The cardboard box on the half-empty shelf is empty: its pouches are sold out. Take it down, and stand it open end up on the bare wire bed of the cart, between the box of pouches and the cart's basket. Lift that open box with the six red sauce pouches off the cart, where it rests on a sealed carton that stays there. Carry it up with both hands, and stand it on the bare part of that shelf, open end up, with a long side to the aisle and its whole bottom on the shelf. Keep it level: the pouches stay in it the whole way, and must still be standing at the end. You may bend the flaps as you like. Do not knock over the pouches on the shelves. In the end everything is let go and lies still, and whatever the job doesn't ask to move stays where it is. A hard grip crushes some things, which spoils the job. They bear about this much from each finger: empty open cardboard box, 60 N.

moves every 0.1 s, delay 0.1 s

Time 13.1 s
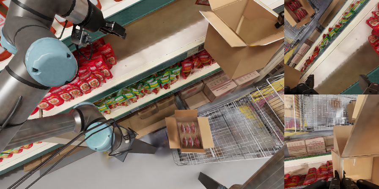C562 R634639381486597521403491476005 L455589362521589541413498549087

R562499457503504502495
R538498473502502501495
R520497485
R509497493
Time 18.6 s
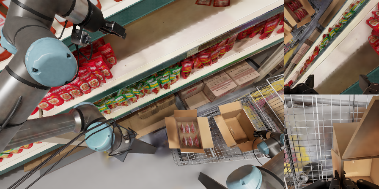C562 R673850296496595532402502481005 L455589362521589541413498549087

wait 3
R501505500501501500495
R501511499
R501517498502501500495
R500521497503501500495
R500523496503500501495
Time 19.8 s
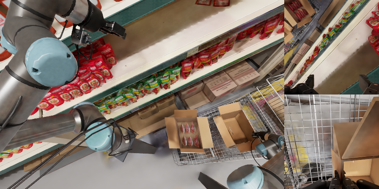C562 R673857295495594535402502482005 L455589362521589541413498549087

R501509499
R501507499
R501505499
R501503499500501499540
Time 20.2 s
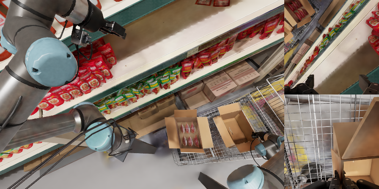C562 R673859295495594535402502482005 L455589362521589541413498549087

R500501499500501499540
R500500499500500500540
R501500499500500500540
R499494499500500500533
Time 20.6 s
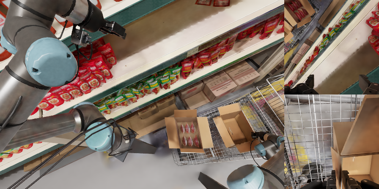C562 R673859295496594535402502482039 L455589362521589541413498549087

R499488499500500500517
R499482499500500500505
R501476500500500499505
R501475500
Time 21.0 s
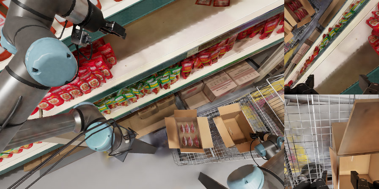C562 R672857295496594535402502482050 L455589362521589541413498549087

R500474500
R500473501
R500473501
R501479501
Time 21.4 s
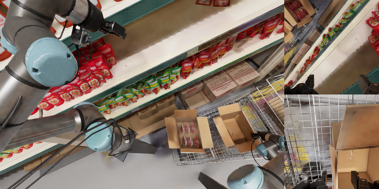C562 R672851294496594535402502482050 L455589362521589541413498549087

R501485501
R501491502
R502494502
R502496502
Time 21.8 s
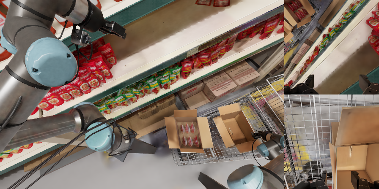C562 R672848294496594535402502483050 L455589362521589541413498549087

R502497502
R502498502
R501499501
hold
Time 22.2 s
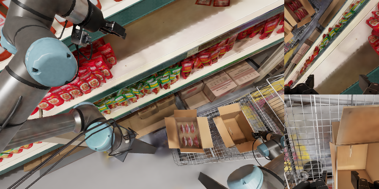C562 R672847295496594535402503482050 L455589362521589541413498549087

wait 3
L502501501
L509504504499502500500
L520508510498504500500
L535515516497506501500
L549522523496509501500
L564531529494511501500
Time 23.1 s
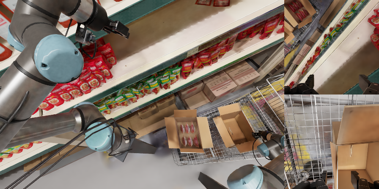C562 R672847295496594535402503482050 L460592364522590538415498552087

L577542534493514501500
L589554537492516500500
L598567540491518500500
L605582540490520500500
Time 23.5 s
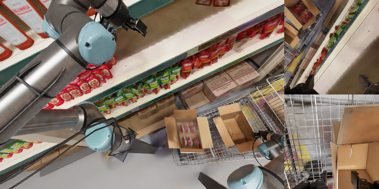C562 R672847295496594535402503482050 L482604374526592529423502564087

L582567530492515500500
L585579528492517500500
L587592526491518499500
L569576520493514499500
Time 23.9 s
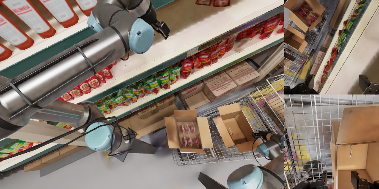C562 R672847295496594535402503482050 L503624381529594518433507574087

L575594519492516498500
L578611515491518498500
L562592511493515498500
L565611507492517497500
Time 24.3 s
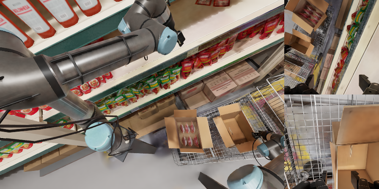C562 R672847295496594535402503482050 L519644385532594508442512581087

L564628500491519496500
L550605498492515497500
L550623492491517496500
L545637484491518496500
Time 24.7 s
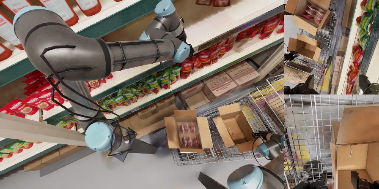C562 R672847295496594535402503482050 L534675385535594496456521587087

L534611486493514496500
L530627477492516495500
L523637469491517495500
L517610473493513496500
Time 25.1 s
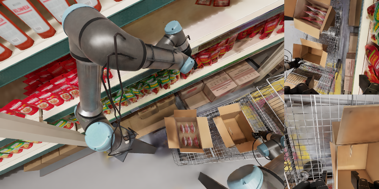C562 R672847295496594535402503482050 L542701382537592486467527590087

L511621465492514495500
L503627457492515494500
L500602464493512495500
L493609456493513494500
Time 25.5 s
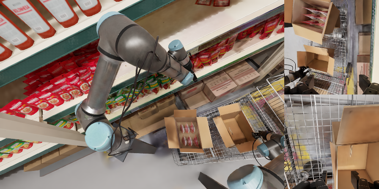C562 R672847295496594535402503482050 L544734372539589474481535592087

L486611450493513494500
L480615443492513493500
L482590454494510495500
L478586452494510495500
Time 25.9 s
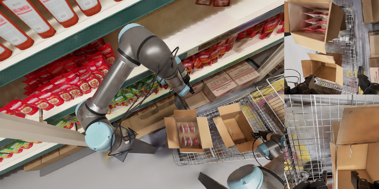C562 R672847295496594535402503482050 L540759360540585465492541591087

L475579452494509495500
L473575451494509495500
L472568453495508495500
L475556460496507495500
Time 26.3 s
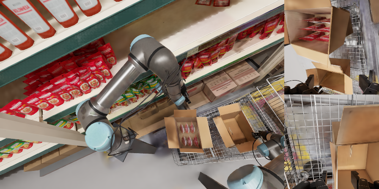C562 R672847295496594535402503482050 L534777349540581458500546589087

L481541470497505496500
L487526480498503498500
L493515488
L496508494
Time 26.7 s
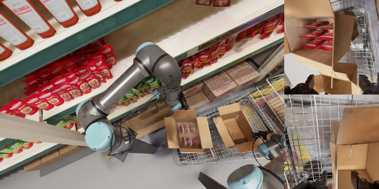C562 R672847295496594535402503482050 L531784343541580455504547588087

L498504497
L499502498
hold
hold
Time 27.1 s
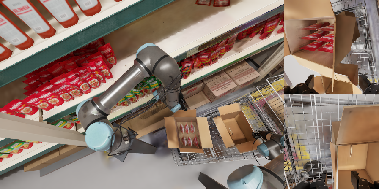C562 R672847295496594535402503482050 L530785343541580455504548588087

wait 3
R499499501
R494498501499502501500
R487496503498504501500
R478492504497507501500
R469489506496511501500
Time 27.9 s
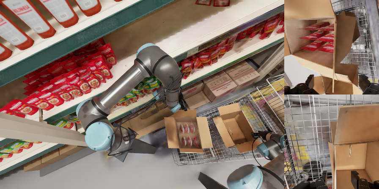C562 R670847295496594534401502484050 L530785343541579455504548588087

R459485506496514500500
R451481506495517500500
R444476504495520500500
R438471503495522499500
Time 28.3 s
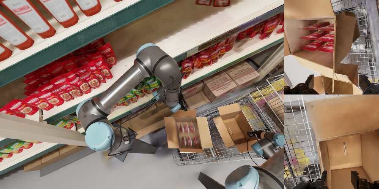C562 R660843296500595530400501497050 L530785343541579455504548588087

R434466500495524499500
R431460497496526498500
R429454494497528497500
R429449491499529497500
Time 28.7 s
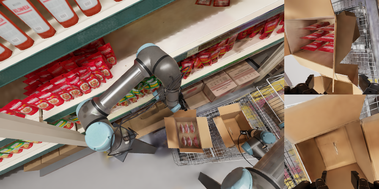C562 R642834296507597525402502520050 L530785343541580455504548588087

R430444488500530496500
R432440485502530496500
R434437483503530495500
R438435481504529495500
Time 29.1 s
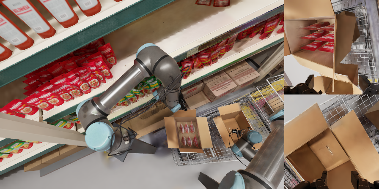C562 R625820292517596523410505544050 L530785343541580455504548588087

R443434480506528495500
R448434479507527496500
R453436480508525496500
R459439480508523497500
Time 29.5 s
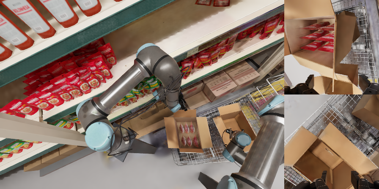C562 R613806288524594522421506562050 L530785343541580455504548588087

R465445482508520497500
R471452484507517497500
R478460488506513498500
R484471491504510498500
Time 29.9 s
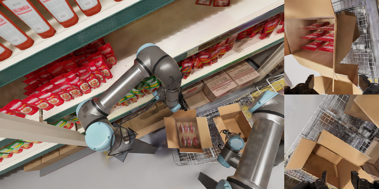C562 R605794283531592524433503574050 L530785343541580455504548588087

R490481495503506499500
R494489497502503499500
R497494499
R499497500
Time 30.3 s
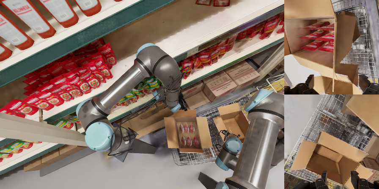C562 R603789282533591524437502577050 L530785343541580455504548588087

hold
hold
hold
hold
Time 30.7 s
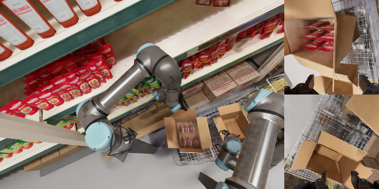C562 R602789282533591525437502577050 L530785343541580455504548588087

R498500500500501501500
R495502501499502501500
R491505502499503502500
R485508504498505503500
R480511506498507504500
R473514507498510505500
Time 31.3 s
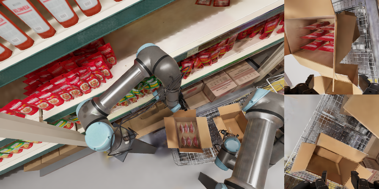C562 R599791283531592522440502580050 L530785343541580455504548588087

R467516508497512505500
R461517508497514505500
R456518508496515504500
R452517508496517503500
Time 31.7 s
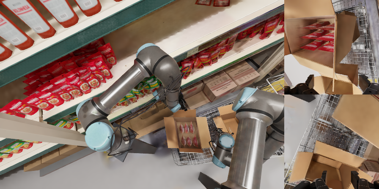C562 R591794284530594517447501585050 L530785343541580455504548588087

R448517507495518502500
R445515505495519501500
R443514503495519499500
R441511501496519497500
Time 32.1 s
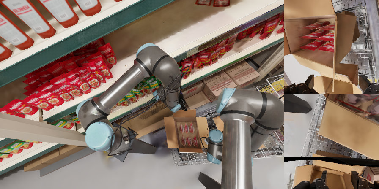C562 R577799285530595507463505593050 L530785343541580455504548588087

R439509500497519495500
R439506498498519493500
R439503496499518491500
R440500494500518490500
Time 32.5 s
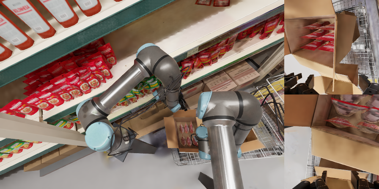C562 R562800285536593500478508597050 L530785343541580455504548588087

R441498493501516489500
R443495491503515488500
R446493491504514488500
R449492490505512488500
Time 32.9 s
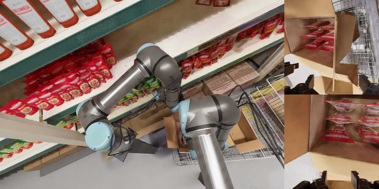C562 R548800283544590496492508599050 L530785343541580455504548588087

R453491490506511488500
R458490490506509489500
R463490491506508490500
R469491492506506492500
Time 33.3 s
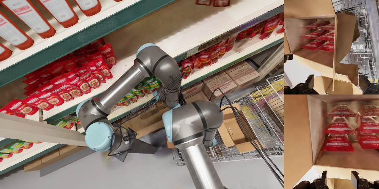C562 R539798280551586496500504600050 L530785343541580455504548588087

R475492494505505493500
R482494496504503495500
R488496498502502497500
R493497499
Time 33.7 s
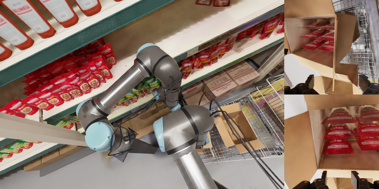C562 R533796279556583498504500600050 L530785343541580455504548588087

R496498500
R498499500
hold
hold
